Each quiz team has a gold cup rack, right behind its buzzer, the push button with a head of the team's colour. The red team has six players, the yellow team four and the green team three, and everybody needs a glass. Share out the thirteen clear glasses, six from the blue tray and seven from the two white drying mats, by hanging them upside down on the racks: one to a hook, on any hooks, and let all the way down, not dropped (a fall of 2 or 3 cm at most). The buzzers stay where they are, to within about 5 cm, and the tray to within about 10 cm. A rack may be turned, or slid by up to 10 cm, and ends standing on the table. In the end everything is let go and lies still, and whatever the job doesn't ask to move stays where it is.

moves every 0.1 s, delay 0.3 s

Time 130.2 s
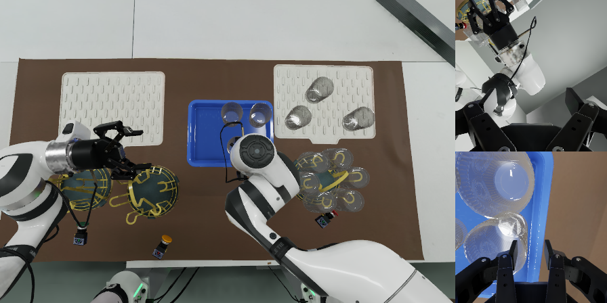C584 R510697258497600504509504401040e584588170 L453636259599497511489447584087e397581148

R501508507503501498460
R500507505502501499460
R499504502501500499460
R499501501500500500475
R500499501500500500490
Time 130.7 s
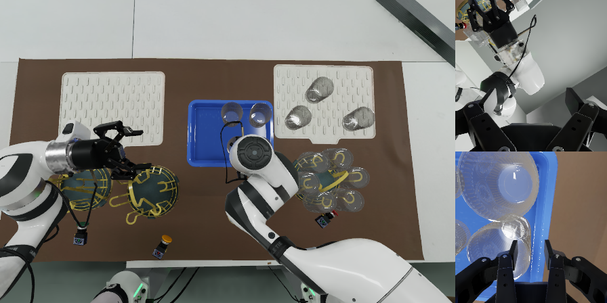C584 R510698260499600507508507401032e584588171 L453636259599497511489447584087e397581148

R500499500500500500492
R500497500500500500492
R500495500500500500492
R500490500
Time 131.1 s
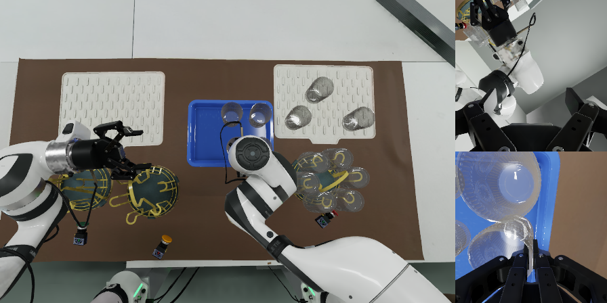C584 R510699260500600507508507401008e583588171 L453636259599497511489447584087e397581148

R500485500
R498474499500500503493
R495464497500500506493
R490452493499500513493
R486444488498499518493
R490452489499498516493
R490453487500498517493
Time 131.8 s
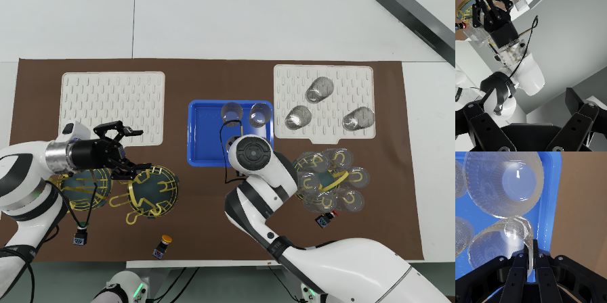C584 R509696261497600508507508401008e584588170 L453636259599497511489447584087e397581148

R486456482500498520493
R487463482500498518493
R486460482500498520493
R483458482501498522493
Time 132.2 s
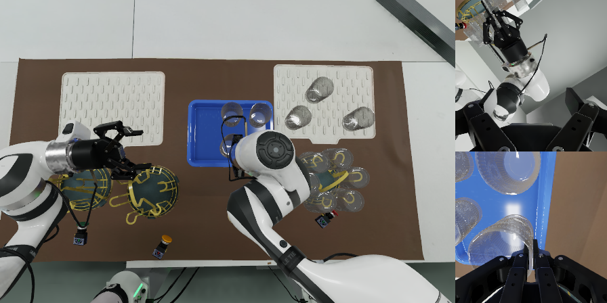C584 R504683259482598506505507400007e587585164 L453636259599497511489447584087e397581148

R487466485501498518493
R486466486502499519493
R482466486502499521493
R477465488502499525493 L501499500501500500500
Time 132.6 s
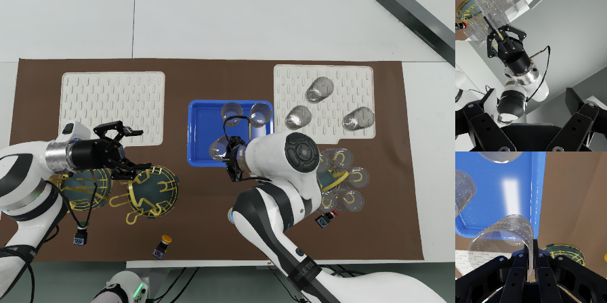C584 R497674256463593504504506400007e589582159 L453636259599497511489447584087e397581148

R476465490502499526493 L501499500503500500500
R476465494502499527493 L501498500506501500500
R476465496503499527493 L501496500509501501500
R475465500503500527493 L502494500511501501500
